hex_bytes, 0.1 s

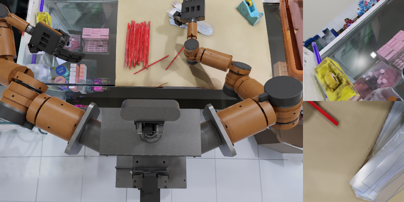R 217 1238 791, 10 100 -1, -64 5 -77, 28, tips -94 -77 146, -102 -120 145, -68 -125 143, -37 -90 43, -19 -109 35. L -510 1180 591, -1 82 57, 100 0 0, 151, tips -94 46 167, -183 207 115, -159 231 111, -37 90 43, -19 109 34. Camera 1270, 0 98 22, 100 0 0

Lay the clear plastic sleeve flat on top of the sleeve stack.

7FF80483F800800800D308008008007FC8007F2800800800800800800800800800800800800800800800000800800800800800800800800800800800800800800800
